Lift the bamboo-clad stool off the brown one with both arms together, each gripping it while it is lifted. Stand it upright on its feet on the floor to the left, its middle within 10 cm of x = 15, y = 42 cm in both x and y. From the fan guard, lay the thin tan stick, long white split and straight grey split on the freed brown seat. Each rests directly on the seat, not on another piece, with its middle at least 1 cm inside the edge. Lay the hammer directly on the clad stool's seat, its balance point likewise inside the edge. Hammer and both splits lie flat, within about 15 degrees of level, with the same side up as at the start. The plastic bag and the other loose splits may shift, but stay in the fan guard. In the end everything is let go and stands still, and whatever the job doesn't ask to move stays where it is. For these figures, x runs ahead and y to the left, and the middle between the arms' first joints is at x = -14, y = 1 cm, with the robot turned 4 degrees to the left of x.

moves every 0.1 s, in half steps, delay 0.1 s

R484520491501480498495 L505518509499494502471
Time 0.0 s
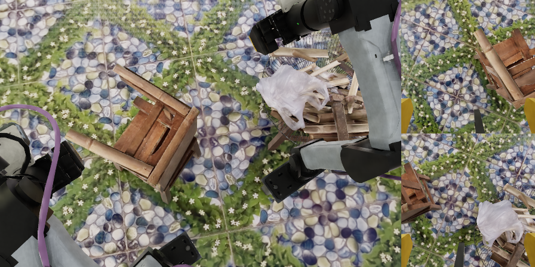C573 R539645357473588540583500555093 L425646280472588539583502556093

R467540484502462496495 L510536517499490502471
R452552476504444495500 L514548525502486505485
R439544470509432499500 L509538525507480509500
R432534470514428503500 L504526528511474515500
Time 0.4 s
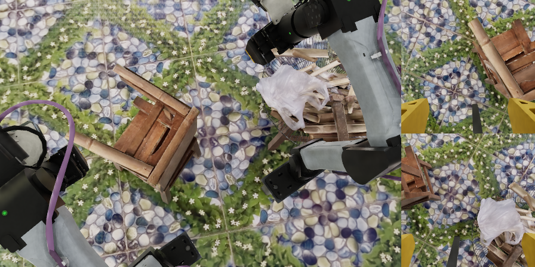C573 R536654355473591532573498568089 L428656282475591534583502556065

R432534470514426503500 L501522529515472517500
R432538470514426503500 L499528530515472517500
R435542469513426505500 L497530529515470517500
R438546468512424507500 L496530531515470517500
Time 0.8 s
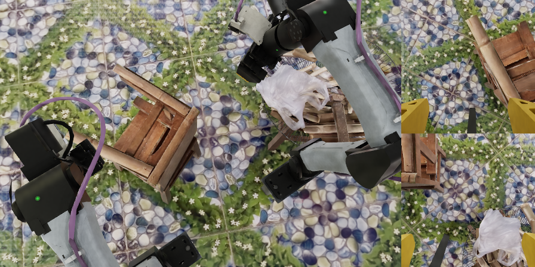C573 R527664351466591523546495589089 L431665286469590531578506562065

R439548469512424507500 L497530533515470517500
R440552467513424510500 L498532532517470516500
R440558467511424509500 L496534531517470516500
R440564467511424509500 L498536532517470516500
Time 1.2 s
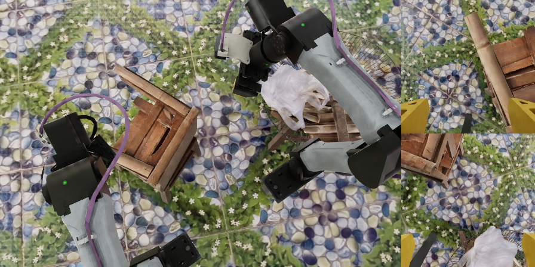C573 R521674346461591513513492599089 L434675290462588528572509569065

R439564469510424508500 L497534533517472516500
R436562465510424508500 L499538534517472516500
R433556464508424508500 L500544532515472517500
R429548458508424508500 L502546531513470516500
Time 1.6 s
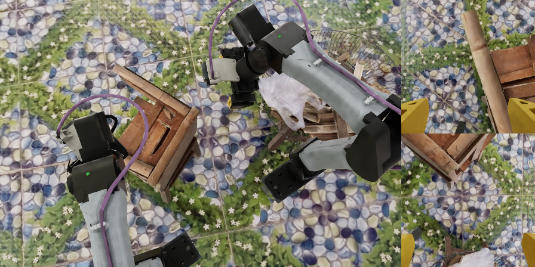C573 R513686342459591502477488597089 L437683294456585527565510575065

R427542457506426507500 L502544531515470517500
R425538452505426504500 L501542529517470518500
R426536448504428502500 L502542527517470518500
R420530448504428502500 L500546526517470518500
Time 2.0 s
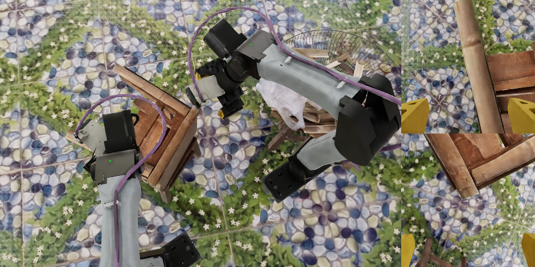C573 R503695336462592490444486581089 L440693298449582524557512581065

R411522453505430504500 L498548527517470518500
R415526459506440507500 L485552526515472515500
R423536460505448504500 L476552527515476515500
R451524471500468504500 L476528521514482512500
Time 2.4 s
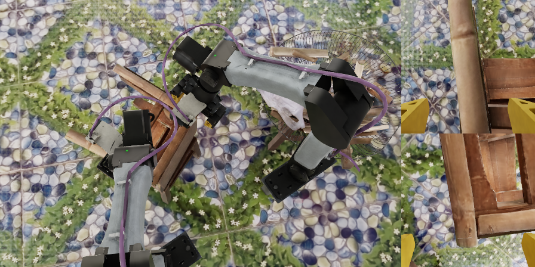C573 R490703328469593481418484555089 L441705301442579521547512587065

R471506486498482504500 L481508514513488510500
R484490496498492504500 L485490509511490509500
R488486497498494504500 L488490504508492508500
R491488496 L489494500503492508500
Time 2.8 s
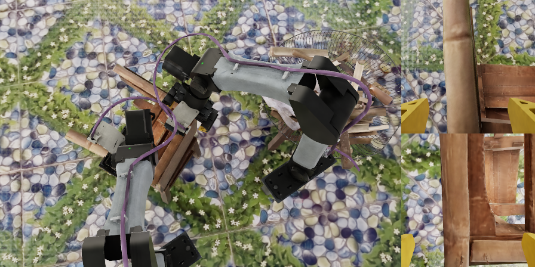C573 R487705327470593480415483549089 L440706303440577522545509589065

R493492495 L488494497501494507500
R496494494 L491496496502494505500
R499498493 L494498498
R502500490494498498500
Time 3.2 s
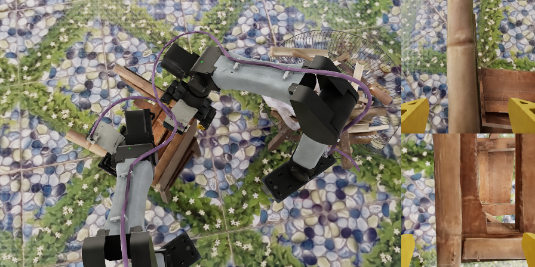C573 R485704327469593481414481548089 L439706303438575522543509590065

R505502489494500498500
R506500490
R506500492
R505500493
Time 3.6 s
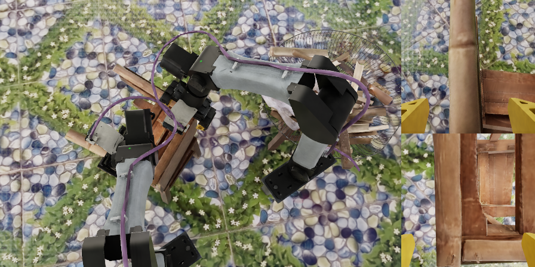C573 R485704327469593479414482548089 L439705303437575522542509591065

R504500495
R501500498
R501500498
hold
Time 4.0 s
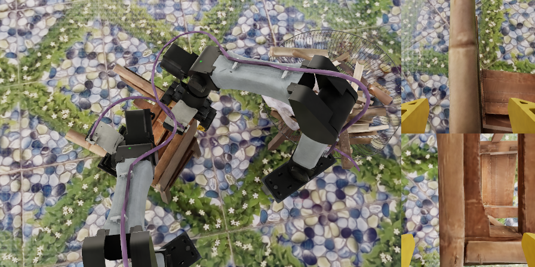C573 R486704326470593478414483548089 L439705303437575522542509590065

hold
R491518490501500503500 L481516505503502499500
R481536479504500506500 L463528511506504500500
R475552477503502508500 L455538514506506500500
R472558484505506509500 L458536524509510499500
R470552499504506506500 L468528535507510499500
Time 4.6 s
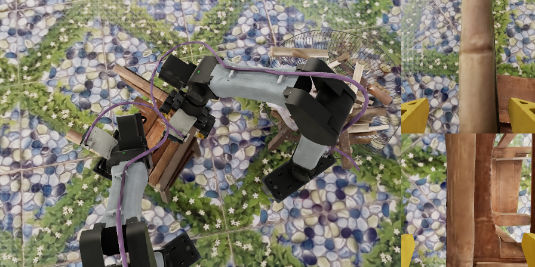C573 R485709321470593477413484546089 L433711302436574520539509592065

R470548505503506503500 L474522537505508498500
R478540511502504501500 L486516533501508498500
R488532513501504498500 L492508529499506497500
R491520511 L495496528503506499500
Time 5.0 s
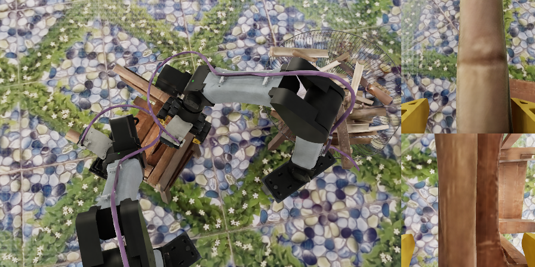C573 R483715320471593476413485547089 L430716303436574519539510591065

R491512511 L496496524503506497500
R490506513503504503500 L499496519502506496500
R488504513504504506500 L499496519
R488506513504504506500 L499496519
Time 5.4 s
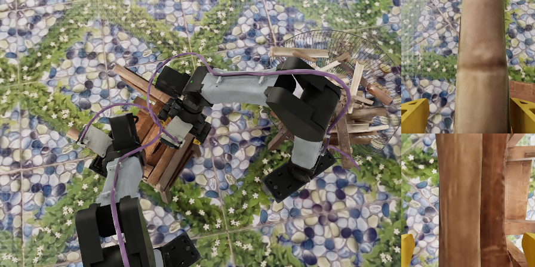C573 R483716320472593475413486547089 L429716304436574520540510591065

R488506513505504504500 L499496517
R494506510 L498496514
R499508508 L500496511
R501506507 L501494509
